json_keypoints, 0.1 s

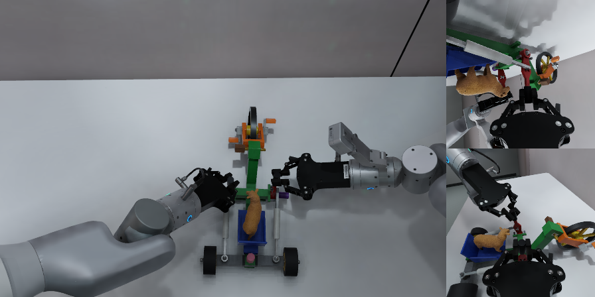R 504 -24 122, 5 96 -26, 99 -8 -9, 13. L 492 72 124, 56 -53 -64, 73 68 8, 13. Camera 110 81 1052, 44 0 -90, 1 -100 0
{"right": {"points": [497.3, -139.9, 153.7, 487.2, -23.0, 123.7, 520.0, -25.6, 120.6]}, "left": {"points": [424.9, 135.2, 201.5, 503.8, 83.2, 125.8, 479.8, 60.9, 123.1]}}

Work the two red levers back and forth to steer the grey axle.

{"right": {"points": [508.6, -139.0, 152.3, 496.5, -22.1, 123.1, 527.4, -24.6, 117.2]}, "left": {"points": [405.6, 137.8, 189.6, 491.0, 84.4, 122.7, 469.2, 63.9, 118.1]}}
